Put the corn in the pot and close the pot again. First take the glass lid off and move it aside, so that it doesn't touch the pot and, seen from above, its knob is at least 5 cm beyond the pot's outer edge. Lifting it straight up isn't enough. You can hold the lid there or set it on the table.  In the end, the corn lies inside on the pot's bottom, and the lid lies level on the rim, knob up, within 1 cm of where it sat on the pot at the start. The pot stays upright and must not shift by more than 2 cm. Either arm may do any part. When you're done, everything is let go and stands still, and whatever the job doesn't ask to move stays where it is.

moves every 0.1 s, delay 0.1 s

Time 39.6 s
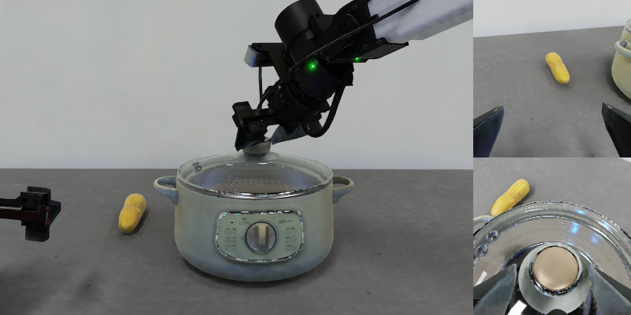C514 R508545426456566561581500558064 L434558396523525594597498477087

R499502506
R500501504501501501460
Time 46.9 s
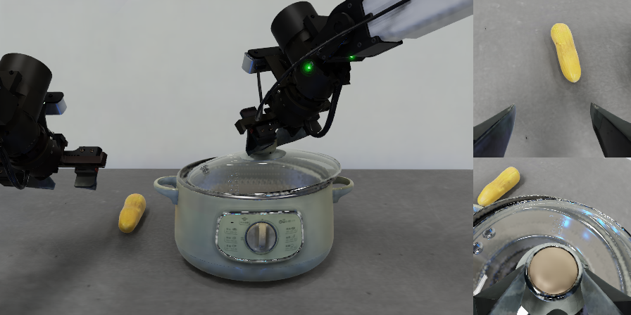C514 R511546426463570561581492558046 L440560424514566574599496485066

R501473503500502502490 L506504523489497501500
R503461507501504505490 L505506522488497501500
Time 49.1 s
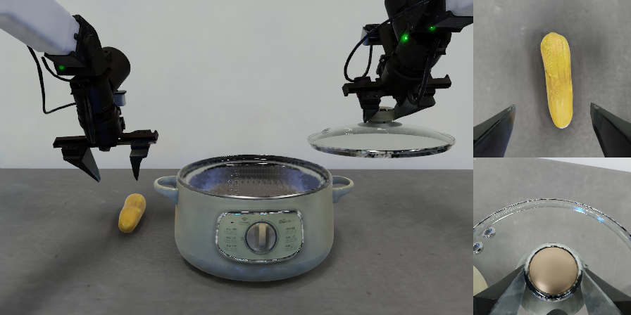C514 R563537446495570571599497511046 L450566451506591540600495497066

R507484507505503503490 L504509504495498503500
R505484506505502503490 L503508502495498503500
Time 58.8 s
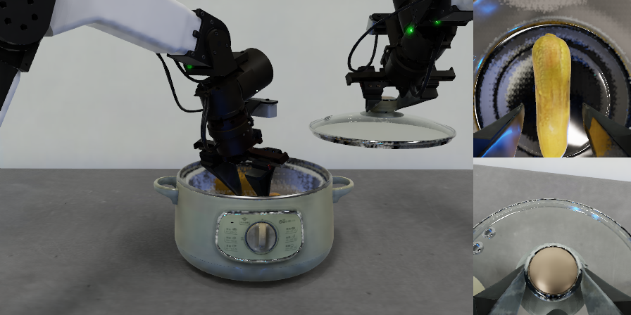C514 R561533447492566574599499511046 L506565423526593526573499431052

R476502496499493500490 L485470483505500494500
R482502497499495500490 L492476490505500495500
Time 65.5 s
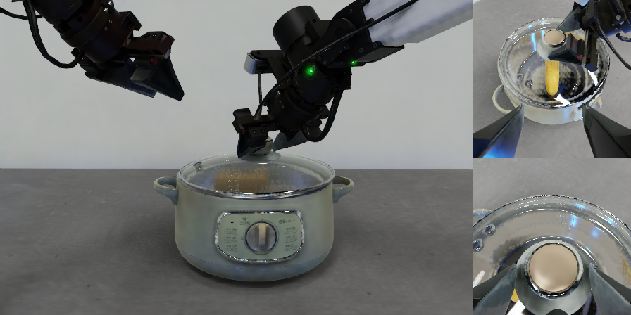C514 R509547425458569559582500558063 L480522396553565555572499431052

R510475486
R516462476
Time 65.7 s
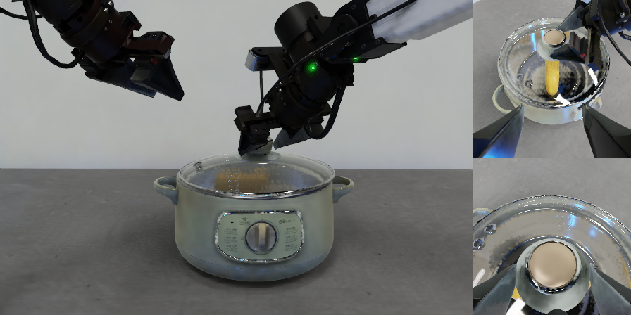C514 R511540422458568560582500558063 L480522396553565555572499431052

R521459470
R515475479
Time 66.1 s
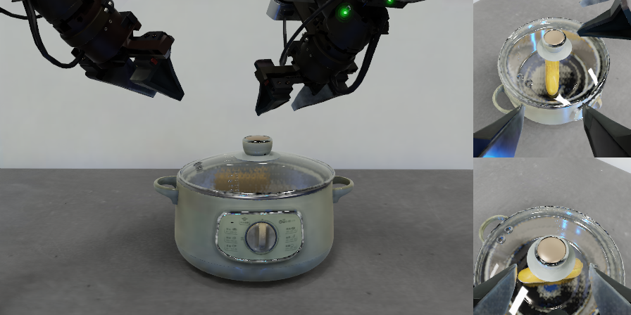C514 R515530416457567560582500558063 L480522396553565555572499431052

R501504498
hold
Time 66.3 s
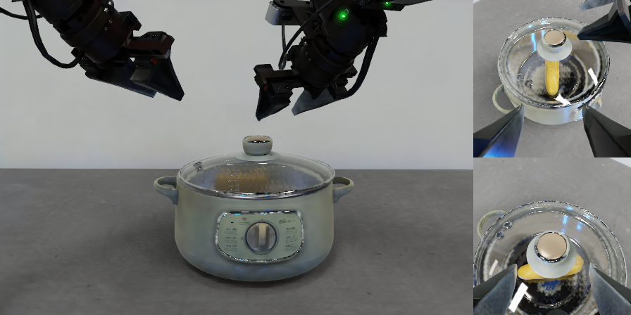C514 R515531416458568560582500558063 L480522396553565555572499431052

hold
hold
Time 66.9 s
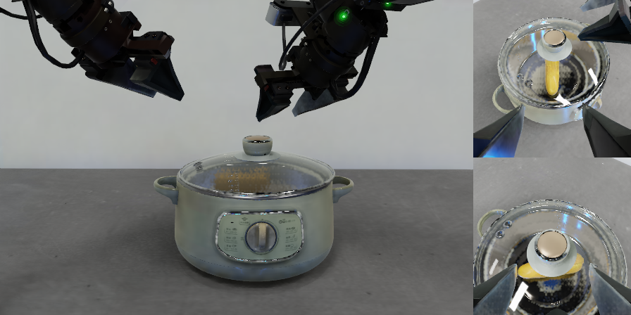C514 R516531416458569559582500558063 L480522396553565555572499431052

hold
hold
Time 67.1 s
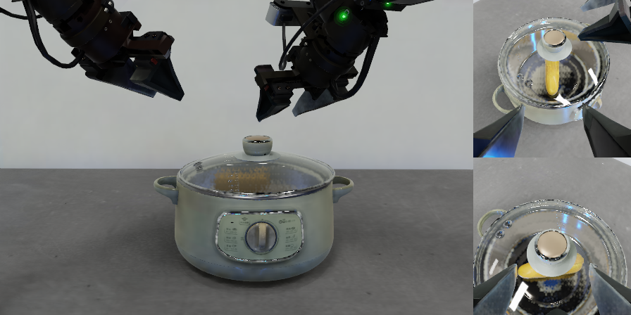C514 R516532416458569559582500558063 L480522396553565555572499431052

hold
hold
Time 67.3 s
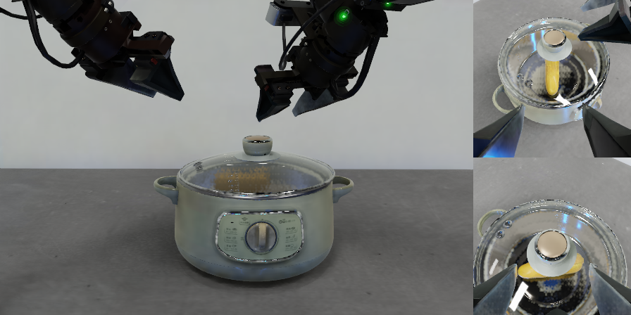C514 R516531416458569559582500558063 L480522396553565555572499431052

hold
hold
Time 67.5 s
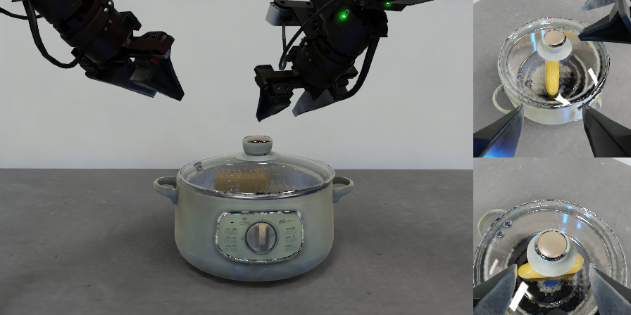C514 R516531416458569559582500558063 L480522396553565555572499431052

done
